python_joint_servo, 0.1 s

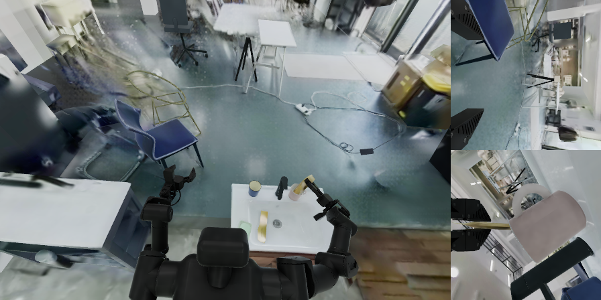R joints -21 -50 -7 -49 121 -25 -56, 586 -522 131, 89 46 -1, -37 73 57, 12. L joints -13 11 8 -134 12 67 -9, 591 235 218, 95 -15 -27, -15 -99 1, 108. Camera -101 -2 1152, 67 0 -75, 4 -100 3
right.servo_j([-0.366, -0.868, -0.121, -0.847, 2.109, -0.432, -0.973])
right.gripper.move(0.012)
left.servo_j([-0.224, 0.185, 0.136, -2.340, 0.203, 1.164, -0.155])
left.gripper.move(0.108)

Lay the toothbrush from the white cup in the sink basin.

right.servo_j([-0.366, -0.870, -0.122, -0.850, 2.109, -0.443, -0.968])
right.gripper.move(0.000)
